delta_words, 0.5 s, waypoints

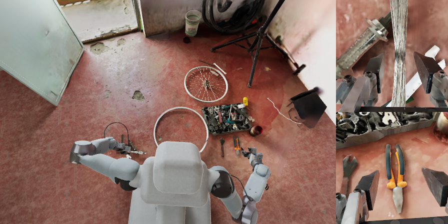R 667 1404 273, 4 73 68, 100 0 -6, 58. L -346 1528 267, 37 93 -5, -13 0 -99, 37. Camera 1557, 0 92 40, 100 0 0

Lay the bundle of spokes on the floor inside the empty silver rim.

R tipaway 0 open 1 L left 1 down 9 near 1 tipaway 0 close 1
